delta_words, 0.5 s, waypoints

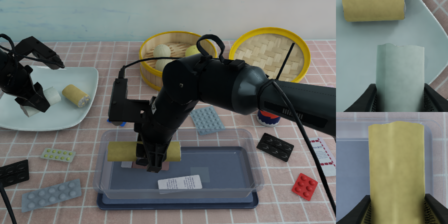R -48 451 324, -36 93 12, 0 -13 99, 40. L -285 437 448, 24 94 23, 72 -1 -70, 34. Camera 526, 0 73 69, 100 0 0

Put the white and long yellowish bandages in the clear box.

R right 3 down 29 away 2 tipright 1 open 15 L right 43 up 7 near 25 tipaway 1 cw 6 close 34
